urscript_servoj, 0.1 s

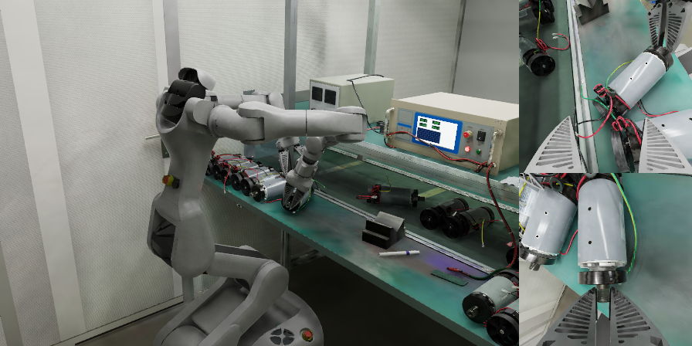R joints 23 -45 -111 -106 145 -41 -31, 275 10 53, -1 42 -91, 37 -84 -40, 21. L joints -4 47 76 -69 -14 -2 -76, 464 147 119, 4 -47 -88, -94 29 -20, 119. Base. Camera -917 -1225 815, 60 72 -34, 77 -64 0
servoj([0.3966, -0.7883, -1.9457, -1.8473, 2.5363, -0.7222, -0.5426]) # right
rq_move(210) # right
servoj([-0.0632, 0.8187, 1.3193, -1.2097, -0.2456, -0.0372, -1.3286]) # left
rq_move(2) # left
set_base([0.000, 0.000, 0.0000])

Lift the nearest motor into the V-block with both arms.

servoj([0.4098, -0.7596, -1.9308, -1.7380, 2.3903, -0.8900, -0.4083]) # right
rq_move(242) # right
